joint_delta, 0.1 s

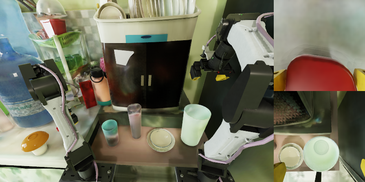R joints -12 77 96 -84 -7 -12, 272 -270 386, 45 2 -89, 2 -100 -1, 94. L joints 45 106 70 -53 15 85, 261 430 127, 18 -18 -97, -64 -77 2, 84. Camera -247 -6 633, 85 8 -52, 7 -100 -4

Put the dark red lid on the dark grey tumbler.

R500500500500500500501 L500480514474500500493
